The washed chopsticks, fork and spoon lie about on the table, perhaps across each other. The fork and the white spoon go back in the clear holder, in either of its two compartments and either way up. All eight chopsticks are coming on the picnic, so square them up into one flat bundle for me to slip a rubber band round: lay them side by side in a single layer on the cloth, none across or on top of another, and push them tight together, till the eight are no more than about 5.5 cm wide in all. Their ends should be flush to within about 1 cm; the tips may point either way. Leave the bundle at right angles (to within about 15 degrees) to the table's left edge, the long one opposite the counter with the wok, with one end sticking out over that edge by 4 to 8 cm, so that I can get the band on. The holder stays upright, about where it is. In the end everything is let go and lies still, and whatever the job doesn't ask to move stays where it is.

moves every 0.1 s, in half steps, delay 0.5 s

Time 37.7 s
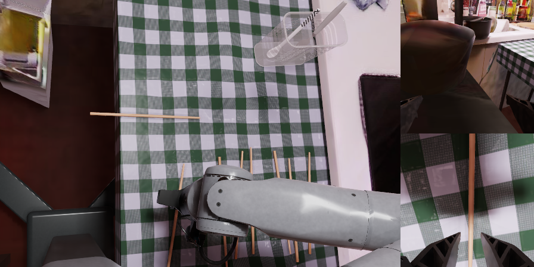C570 R558707249500600500401500515019e623603238 L404670270531530590595497468083e421614153

R498518496
R501520497
R501516497
R501512497
R501506497498500501481
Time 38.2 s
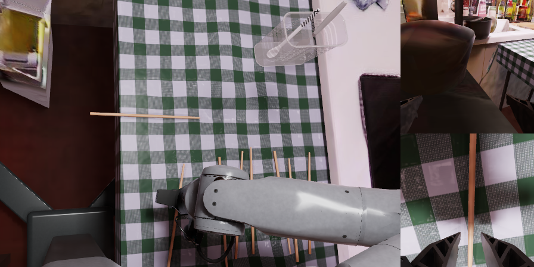C570 R558711250500600501401500513019e622604240 L404670270531530590595497468083e421614153

R501504497498500501481
R502502499500500500492
hold
hold
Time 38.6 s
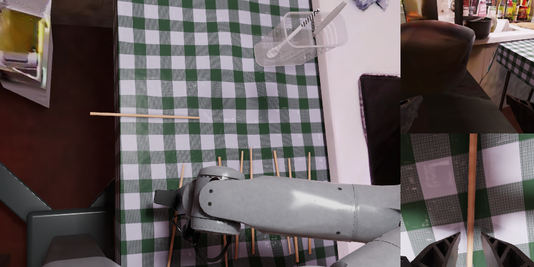C570 R558713250500600501401500513019e621605241 L404670270531530590595497468083e421614153

hold
R502490499
R502478499
R500470500
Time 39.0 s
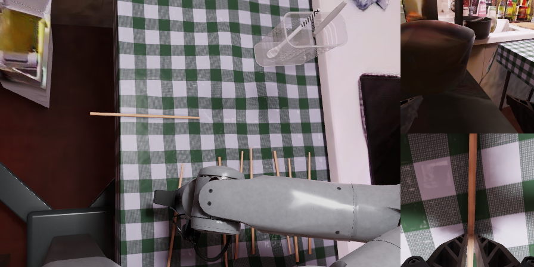C570 R558714250500600500401500513005e622605241 L404670270531530590595497468083e421614153

R497468504
R497468504
R498472505
R500484504
R500492504
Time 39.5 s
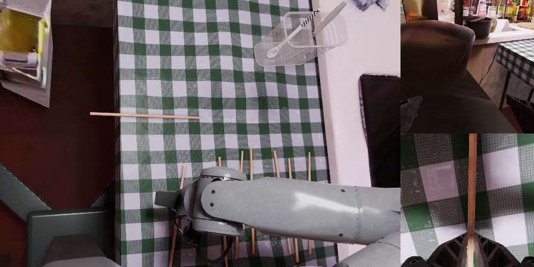C570 R559711249500600500401500513005e622604239 L404670270531530590595497468083e421614153

R499496503
hold
hold
hold
